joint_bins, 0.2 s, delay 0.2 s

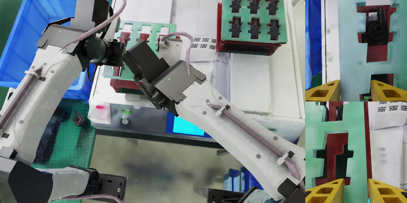R joints 49 99 84 -50 27 44, 323 30 340, 59 -1 -81, -2 -100 -1, 25. L joints -7 88 76 -51 -3 -4, 372 196 347, 47 1 -88, -3 -100 -2, 32. Camera 54 6 880, 32 9 -94, 13 -99 -6

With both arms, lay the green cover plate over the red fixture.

128 127 127 129 128 127 0 128 128 128 128 128 128 0
